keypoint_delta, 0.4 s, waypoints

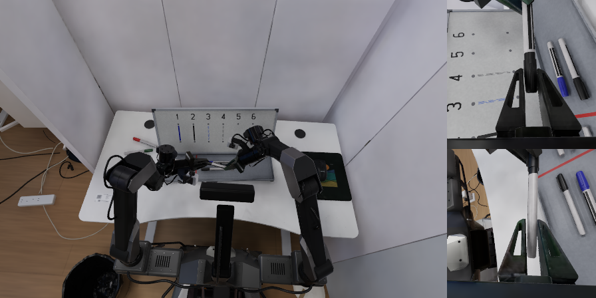R 38 910 453, -76 65 -9, 26 42 87, 13. L -55 915 475, 88 33 35, -15 88 -45, 14. Camera 1059, 2 86 51, 100 -3 0

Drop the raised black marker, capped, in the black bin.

R489501503502505511495494489 L516500495503487505498512491
